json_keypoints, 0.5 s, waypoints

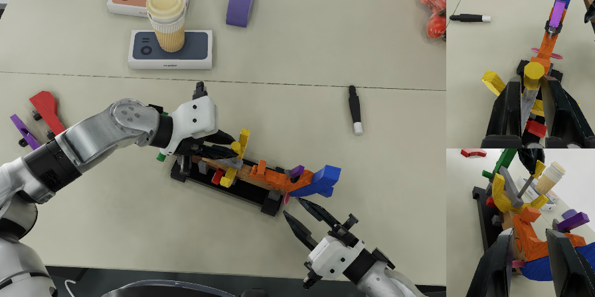R 230 -105 115, 60 79 -9, 70 -47 54, 24. L 308 2 142, 12 -87 -48, -99 -14 1, 14. Camera 62 -18 683, 41 6 -91, 14 -99 0
{"right": {"points": [157.9, -200.5, 125.8, 214.9, -95.0, 103.4, 245.8, -115.9, 127.1]}, "left": {"points": [293.8, 106.4, 200.3, 291.4, 0.0, 142.4, 325.5, 4.9, 142.1]}}

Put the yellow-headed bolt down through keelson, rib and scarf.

{"right": {"points": [157.8, -200.5, 125.7, 214.7, -94.8, 103.3, 245.7, -115.8, 127.1]}, "left": {"points": [294.0, 105.9, 189.6, 299.5, 0.4, 131.8, 319.3, 3.4, 131.7]}}
